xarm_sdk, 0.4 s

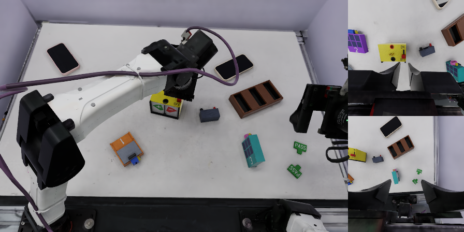R 217 -332 249, 69 -5 -72, -7 -100 1, 95. L 347 -29 135, 48 -12 -87, -24 -97 0, 27. Camera -2 8 698, 44 -3 -90, 0 -100 3
right.set_servo_cartesian([217.4, -332.5, 249.3, 179.5, -44.2, -3.7])
right.set_gripper_position(847)
left.set_servo_cartesian([346.5, -28.6, 135.4, 180.0, -29.8, -13.8])
left.set_gripper_position(238)

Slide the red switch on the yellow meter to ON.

right.set_servo_cartesian([217.7, -332.5, 249.4, 179.5, -44.2, -3.6])
right.set_gripper_position(850)
left.set_servo_cartesian([356.3, -31.1, 108.0, 179.4, -30.2, -13.6])
left.set_gripper_position(230)
